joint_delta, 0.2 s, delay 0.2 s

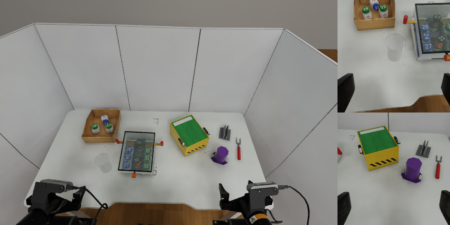R joints 1 -1 -27 4 61 -4, 115 -291 281, 86 10 -50, 11 -99 -1, 100. L joints 0 2 -29 -3 69 3, 101 294 272, 79 -8 -60, -10 -99 0, 100. Camera -103 -45 923, 65 -1 -76, 1 -100 2

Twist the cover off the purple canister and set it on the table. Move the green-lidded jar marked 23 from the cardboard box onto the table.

R499567522505411492500 L501552515498434504500
